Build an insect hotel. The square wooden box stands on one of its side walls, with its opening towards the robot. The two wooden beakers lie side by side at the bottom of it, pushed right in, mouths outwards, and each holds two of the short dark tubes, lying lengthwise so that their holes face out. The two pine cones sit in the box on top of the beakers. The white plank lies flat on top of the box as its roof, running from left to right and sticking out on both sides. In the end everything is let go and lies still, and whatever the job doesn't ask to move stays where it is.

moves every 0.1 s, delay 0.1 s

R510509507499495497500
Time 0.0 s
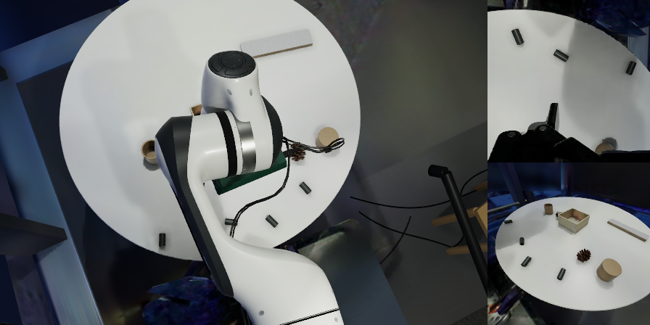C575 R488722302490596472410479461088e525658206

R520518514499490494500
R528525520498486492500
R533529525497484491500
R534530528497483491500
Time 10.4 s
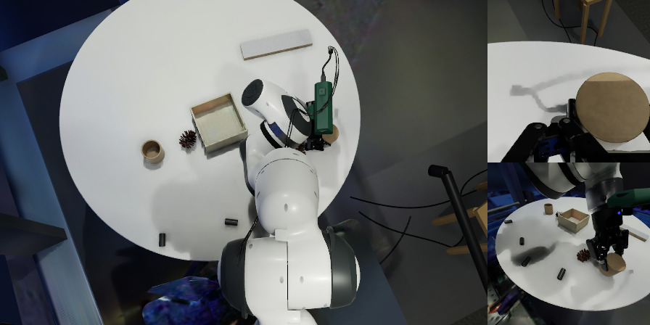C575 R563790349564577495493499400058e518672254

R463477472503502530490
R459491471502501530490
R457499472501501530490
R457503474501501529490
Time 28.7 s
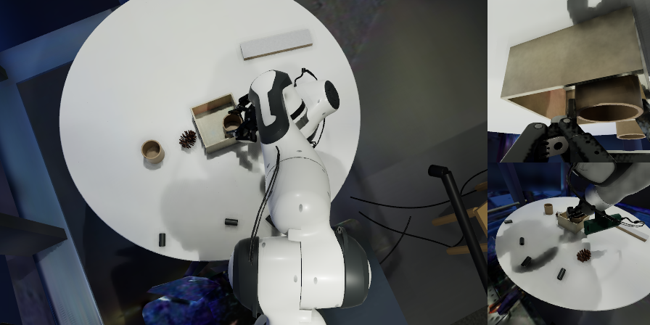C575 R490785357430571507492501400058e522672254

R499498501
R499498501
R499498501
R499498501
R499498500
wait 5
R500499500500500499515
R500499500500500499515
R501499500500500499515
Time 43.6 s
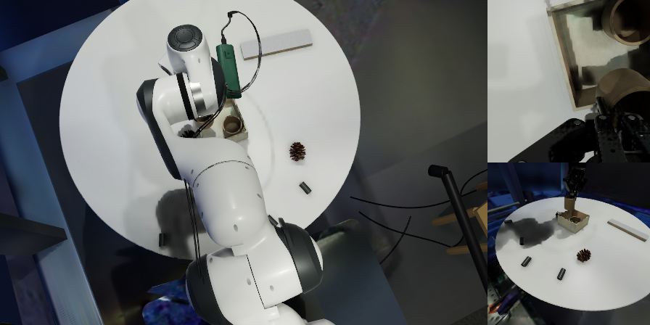C575 R473772365499600499513500401008e505674253

R510503513
R509502512
R507502511
R505501510
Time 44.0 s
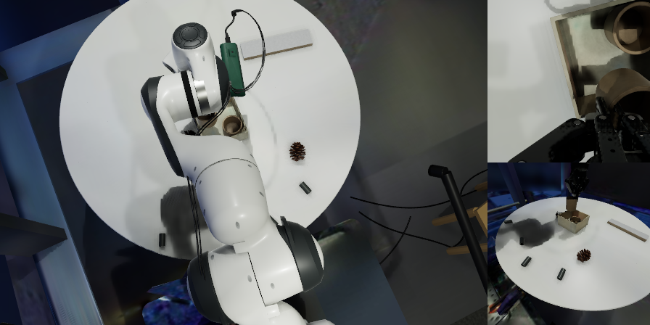C575 R475772366499600499514500401008e505674254

R503501509
R502501508
R502501508
R502501507
R502501507
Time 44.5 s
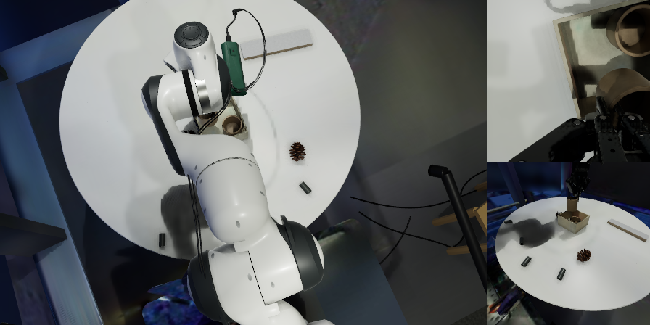C575 R476772367499600500513500401008e505675255

R502501505
R501501502
hold
hold
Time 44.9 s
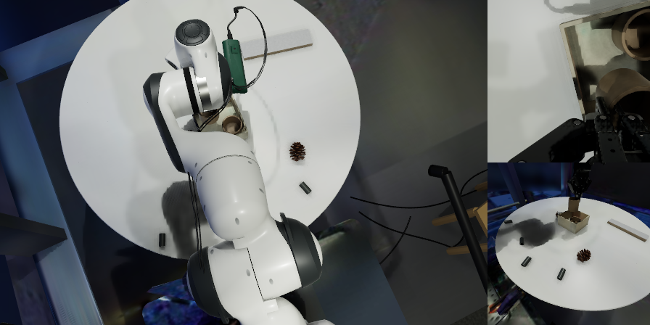C575 R476773369500600500513500401008e505676256

R499499498
R499499498
R499499498
hold
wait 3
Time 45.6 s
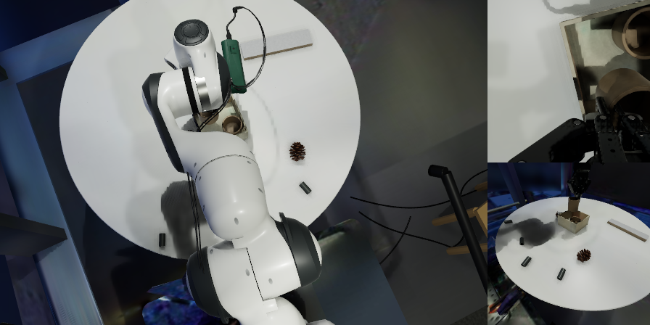C575 R476773368500600500513500401008e505676256

hold
R501504498500501500493
R502510497
R502515497
R501519498
R500521500
R499523501
R499526500
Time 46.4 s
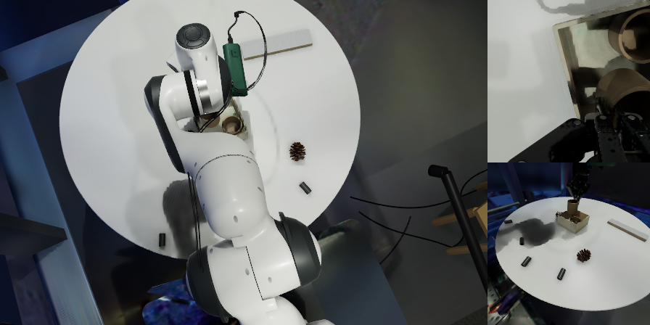C575 R477776367500600499513499401008e505676256

R498528497
R498530493
R497530489
R497522491
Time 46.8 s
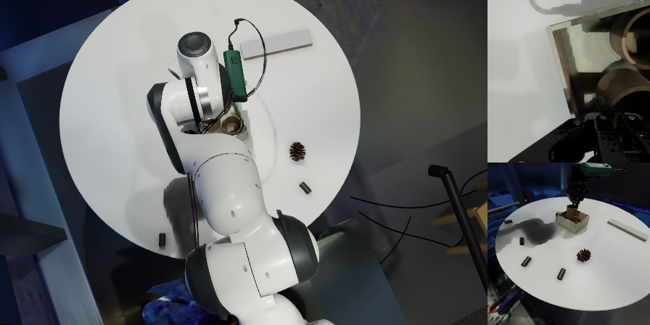C575 R477783366500600499513499401008e504677257

R499518489
R500513488
R501509489
R502506487
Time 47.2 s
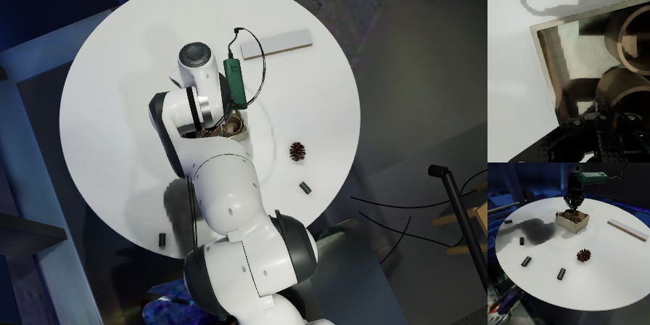C575 R477789363501600498513498401008e503677257

R502503486
R502501485
R501500485
R501501486
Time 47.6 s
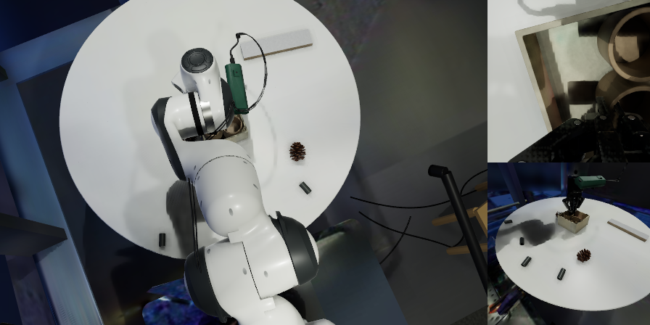C575 R478791361501600498513498401008e504676256

R501502486
R501502487
R501501489
R500500492
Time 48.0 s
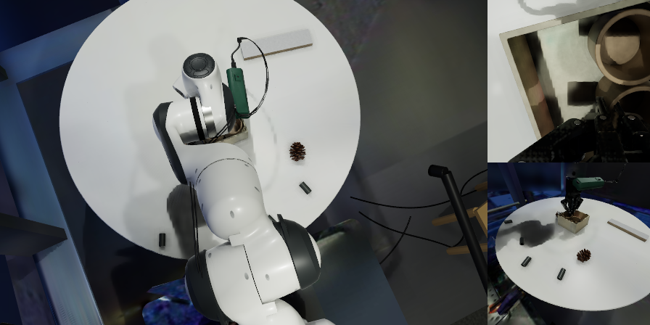C575 R479792359500600498513498401008e504675255

R499498494
R499498494
R499498495
R499498495
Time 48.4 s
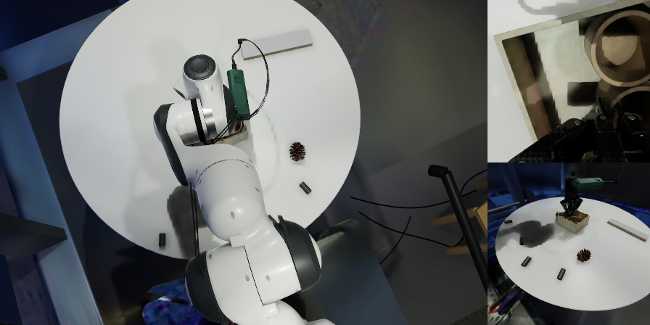C575 R479792358500600498513498401008e504675254

R499498495
R499499496
R498499497
hold
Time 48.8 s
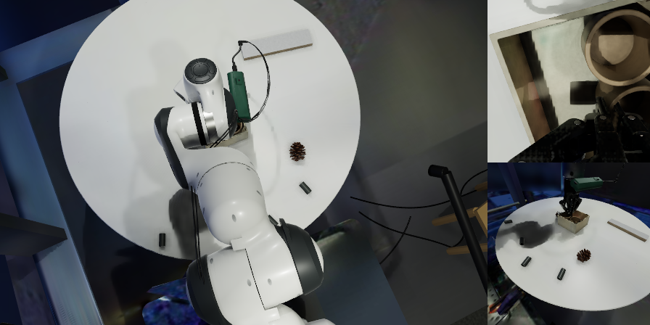C575 R479792357500600500513500401008e505674253

hold
hold
R501501502
R501501502
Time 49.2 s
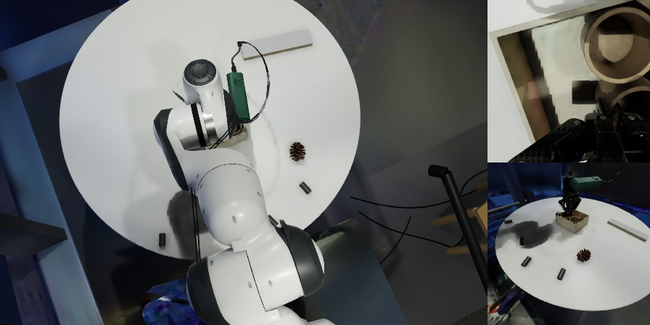C575 R478791356499600500513500401008e505673252

R501501502
R501501502
R501501502
R501501502
R501501502
R501501502500501499533
R501501502500501499533
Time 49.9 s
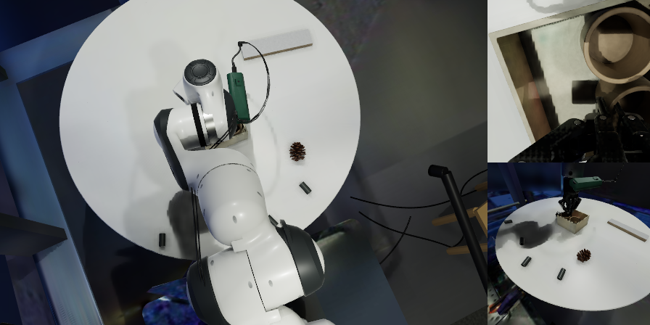C575 R478791356499600500512500401008e505673252

R501501502500500499533
R501501502500500499521
R501501502500500499510
hold
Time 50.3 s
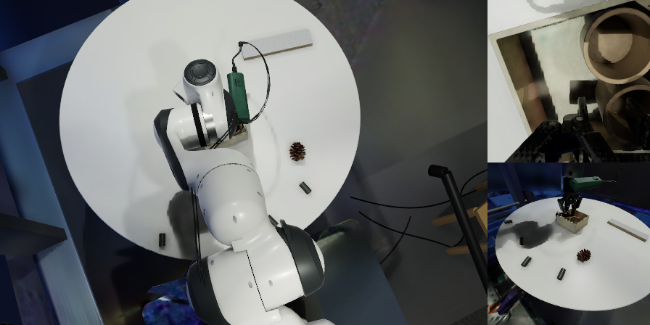C575 R478791356500600500512500401040e505673252

hold
hold
hold
hold
